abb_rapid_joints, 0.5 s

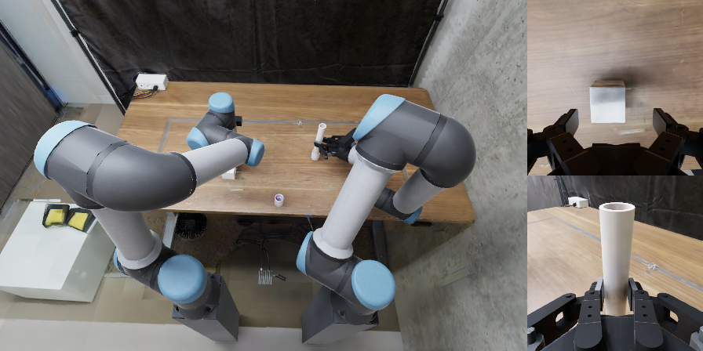R joints -211 -61 137 -197 -26 -57, 559 -171 115, 65 66 -38, 71 -70 0, 25. L joints -205 -83 121 -128 -90 -21, 477 180 100, 0 0 -100, -6 -100 0, 82. Camera -195 29 1016, 55 2 -84, 3 -100 0
T_ROB_R: MoveAbsJ [-211.2,-60.5,137.5,-196.9,-25.9,-57.2], vmax, fine, tool0;
T_ROB_R: g_MoveTo 24.9;
T_ROB_L: MoveAbsJ [-205.0,-82.7,120.9,-128.4,-89.8,-21.2], vmax, fine, tool0;
T_ROB_L: g_MoveTo 81.9;

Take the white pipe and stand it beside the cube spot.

T_ROB_R: MoveAbsJ [-211.2,-60.2,137.5,-197.2,-25.9,-57.2], vmax, fine, tool0;
T_ROB_R: g_MoveTo 0.0;
T_ROB_L: MoveAbsJ [-204.0,-82.0,120.8,-128.6,-90.0,-21.0], vmax, fine, tool0;
T_ROB_L: g_MoveTo 82.0;
